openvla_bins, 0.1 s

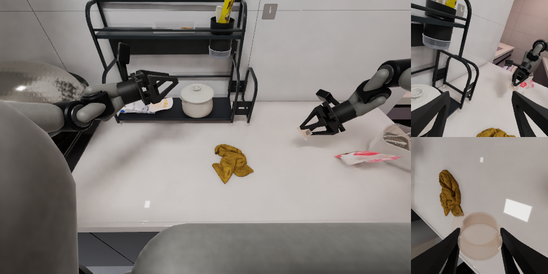R 338 -25 616, -68 44 58, 73 39 56, 43. L -99 -160 509, 87 -39 31, 47 42 -77, 69. Base. Camera 550, 0 -69 -72

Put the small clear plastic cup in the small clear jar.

113 123 123 126 115 143 108 134 142 129 136 146 133 197 128 128 128
